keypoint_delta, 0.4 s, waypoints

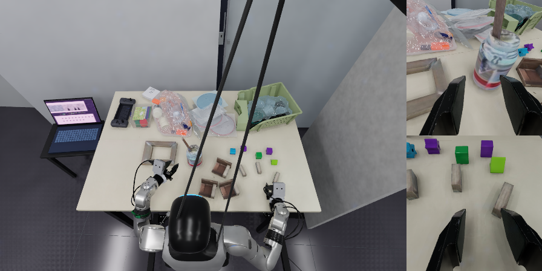R 318 985 359, 4 42 90, 100 -3 -3, 41. L -153 903 436, 51 27 81, 86 -19 -48, 38. Camera 1034, -1 84 55, 100 1 0

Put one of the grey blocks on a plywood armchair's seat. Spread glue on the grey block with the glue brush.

R488502524570497504555500471 L574462517454495540435502513
